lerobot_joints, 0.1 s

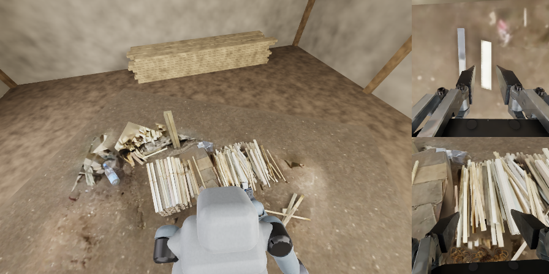R joints -92 66 24 116 23 -26 9, 417 -225 240, 81 10 -58, 11 -99 -1, 73. L joints 61 -79 25 -86 -78 15 -73, 288 12 36, 24 9 -97, 29 -96 -1, 28. Camera -67 44 1472, 63 -2 -78, -7 -100 -3
{"right_j1.pos": -92.1, "right_j2.pos": 65.8, "right_j3.pos": 23.6, "right_j4.pos": 115.8, "right_j5.pos": 23.2, "right_j6.pos": -26.2, "right_j7.pos": 9.3, "right_grip.pos": 72, "left_j1.pos": 60.6, "left_j2.pos": -79.3, "left_j3.pos": 24.5, "left_j4.pos": -85.7, "left_j5.pos": -77.8, "left_j6.pos": 15.3, "left_j7.pos": -73.1, "left_grip.pos": 28}

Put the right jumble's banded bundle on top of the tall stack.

{"right_j1.pos": -94.1, "right_j2.pos": 65.3, "right_j3.pos": 25.5, "right_j4.pos": 115.8, "right_j5.pos": 23.7, "right_j6.pos": -25.2, "right_j7.pos": 9.2, "right_grip.pos": 47, "left_j1.pos": 62.0, "left_j2.pos": -78.1, "left_j3.pos": 24.1, "left_j4.pos": -91.2, "left_j5.pos": -78.4, "left_j6.pos": 15.8, "left_j7.pos": -76.5, "left_grip.pos": 30}
